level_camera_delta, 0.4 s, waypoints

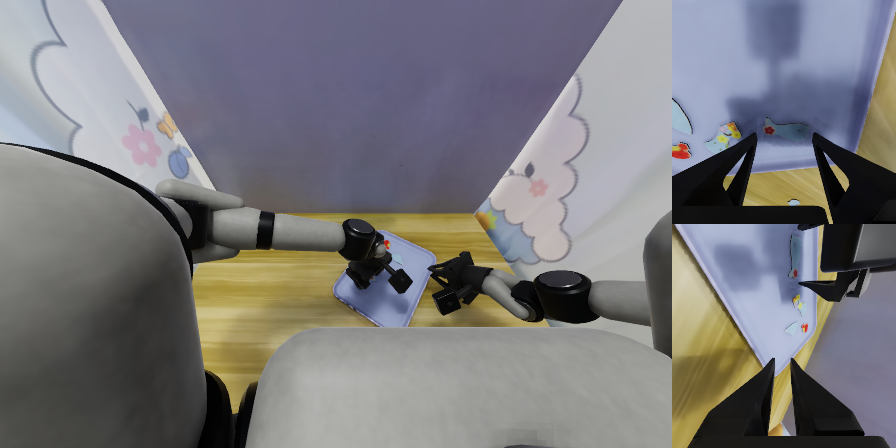R 251 484 291, -45 68 58, -41 -74 54, 19. L 84 536 305, 0 100 0, -70 0 -72, 68. Base. Camera 560, 0 72 69, 100 1 0

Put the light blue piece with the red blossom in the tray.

R500500500500500500501 L478425500500500499501 B500500500
